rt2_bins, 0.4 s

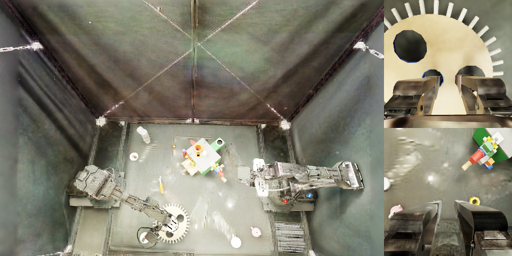R -2 -255 275, 0 29 -96, 100 0 0, 17. L -152 116 45, 0 0 -100, 57 82 0, 21. Camera -223 0 1250, 44 0 -90, 2 -100 1

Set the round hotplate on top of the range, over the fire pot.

0 128 130 128 130 127 127 163 128 128 128 128 128 129 255
